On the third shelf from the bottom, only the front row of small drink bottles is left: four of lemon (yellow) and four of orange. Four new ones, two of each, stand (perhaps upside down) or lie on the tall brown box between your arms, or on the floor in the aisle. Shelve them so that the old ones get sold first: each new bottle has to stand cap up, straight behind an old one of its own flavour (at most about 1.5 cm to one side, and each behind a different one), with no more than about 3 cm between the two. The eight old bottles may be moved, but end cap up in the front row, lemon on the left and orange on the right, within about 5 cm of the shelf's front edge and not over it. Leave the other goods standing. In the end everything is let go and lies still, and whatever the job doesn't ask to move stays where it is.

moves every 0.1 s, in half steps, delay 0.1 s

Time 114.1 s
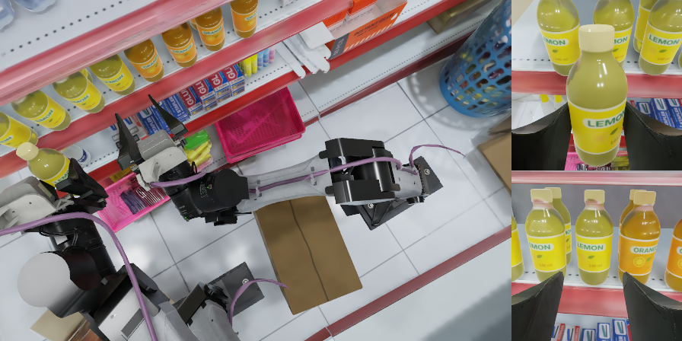C578 R449620302451460577585499553059 L419622278450499587587499550045

hold
hold
hold
R491500509
R486500520
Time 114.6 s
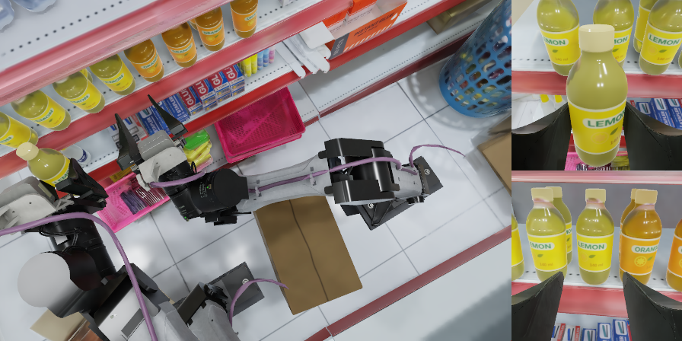C578 R448620303450460577584498554059 L419622278450499587587499550045

R474500541
R466498556
R462496561
R462496559501498506500
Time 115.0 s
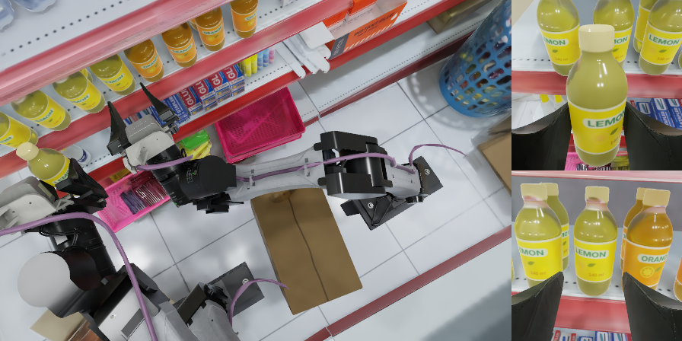C578 R443621311450461578585496552059 L419622278450499587587499550045

R467494543500496507500
R472496534499496504500
R477494523
R482494519
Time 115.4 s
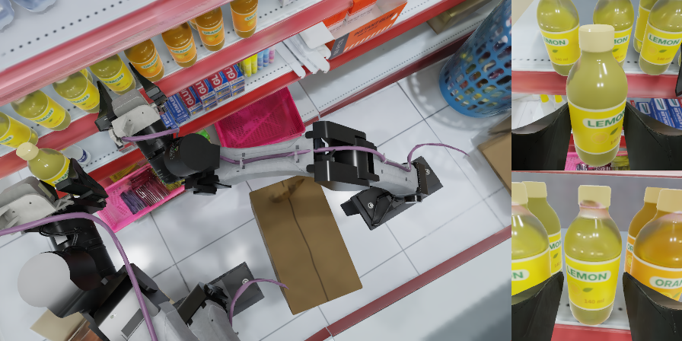C578 R438621318450461577585497553059 L419622278450499587587499550045

R490494510
R497498505
hold
hold
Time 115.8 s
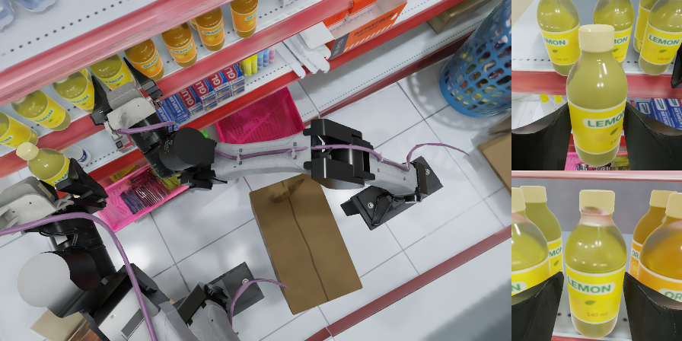C578 R437620320450460577584498554059 L419622278450499587587499550045

hold
R502500501500500500460
R502500501500500500460
R500500500500500500460
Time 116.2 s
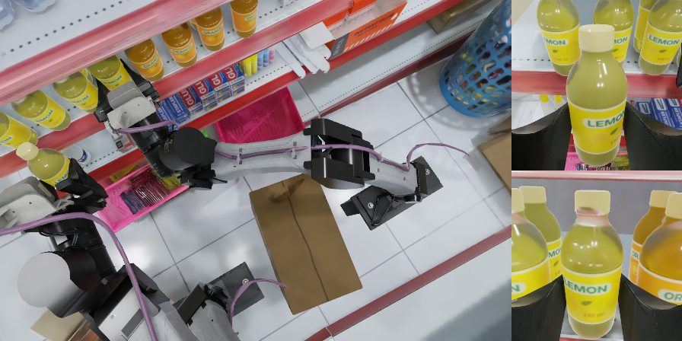C578 R437620320450460577584498554046 L419622278450499587587499550045

R500500500500500500460
R500500500500500500460
R500492503495500497490
R502484504490500493490
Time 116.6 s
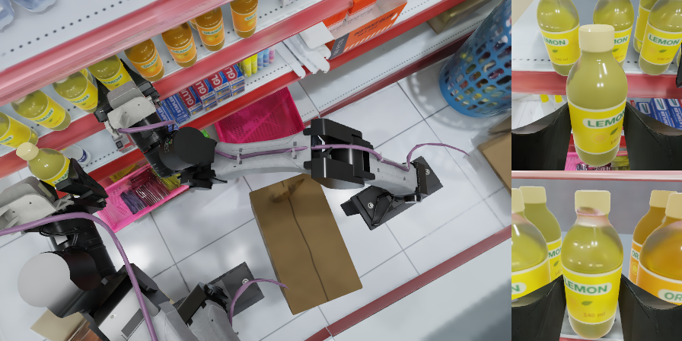C578 R436620320450460577584498554046 L419622278450499587587499550045

R512480494475500487490
R524480480460502484490
R532482471452506488490
R538484470449510496490
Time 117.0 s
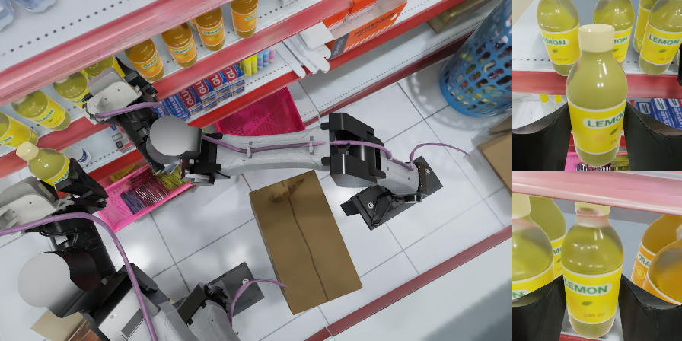C578 R436620320443482580582489556046 L419622278450499587587499550045

R540496453458510505490
R542506439468510512490
R543518425480508511490
R546528417490504508490
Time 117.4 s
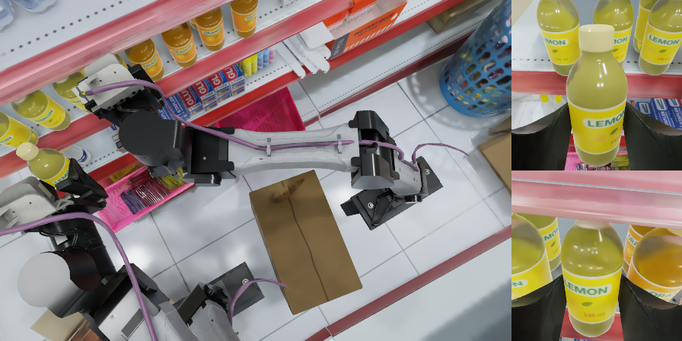C578 R441621315446497584584498554046 L419622278450499587587499550045

R556526412501502506490 L510500510
R569502414509504509490 L521500519
R617452465509508509490 L550500540501500498490
R658414515507512507490 L568500552
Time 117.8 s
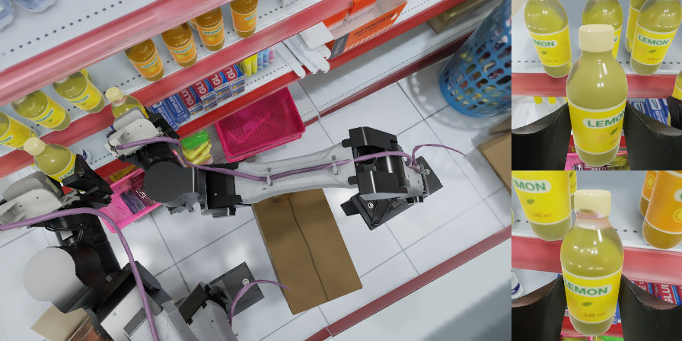C578 R449636302444497583582493556046 L427622284455499589589499545045

R681398551504514512490 L583502560498494499490
R686404569503514517490 L580504560497486498490
R661432566502512514490 L563506553495480497490
R633458554501508508490 L543502550494474498490
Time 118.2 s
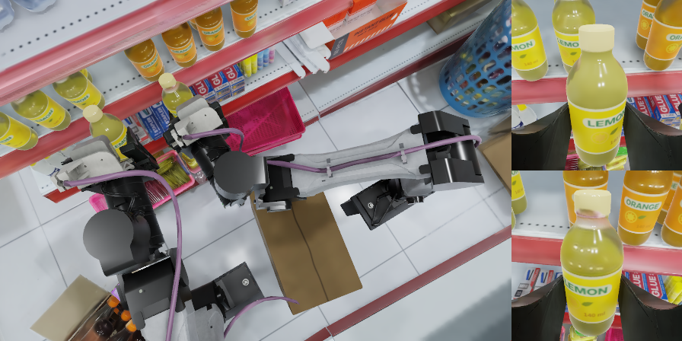C578 R475626312450494586586496550046 L447626296462504592592500538045

R590470531503504507490 L518484534499472502490
R563472517503502507490 L501468520506472502490
R538470505501498508490 L488462506509478501490
R526468501501498508490 L483466500509482501490
